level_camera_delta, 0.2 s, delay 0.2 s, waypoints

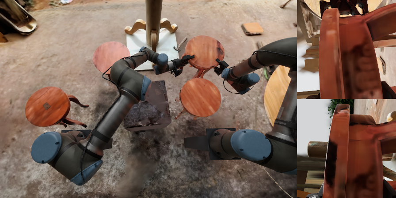R 534 972 608, -59 2 80, 6 100 2, 74. L 357 974 636, 95 2 32, -4 100 7, 75. Camera 1428, 0 96 29, 100 0 0

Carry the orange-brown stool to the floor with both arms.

R506525499500499501460 L506524500501497500459
